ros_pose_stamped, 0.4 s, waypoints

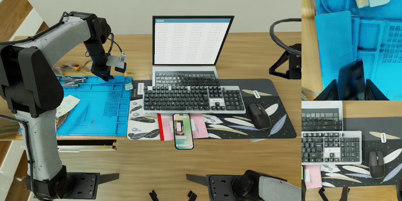R 273 -343 304, 44 -1 -90, 0 -100 1, 98. L 432 212 63, -6 1 -100, -100 -5 6, 32. Camera 55 0 564, 45 2 -89, 1 -100 -1
right_pose: {position: {x: 0.2726, y: -0.3427, z: 0.3038}, orientation: {x: 0.974, y: 0.003, z: 0.227, w: 0.005}}
right_gripper: {position: 0.0982}
left_pose: {position: {x: 0.4321, y: 0.2122, z: 0.0631}, orientation: {x: 0.725, y: -0.688, z: -0.026, w: 0.019}}
left_gripper: {position: 0.0319}

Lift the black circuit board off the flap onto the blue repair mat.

right_pose: {position: {x: 0.2726, y: -0.3426, z: 0.3039}, orientation: {x: 0.974, y: 0.003, z: 0.227, w: 0.005}}
left_pose: {position: {x: 0.3588, y: 0.2570, z: 0.0769}, orientation: {x: 0.722, y: -0.691, z: -0.030, w: 0.019}}
left_gripper: {position: 0.0251}
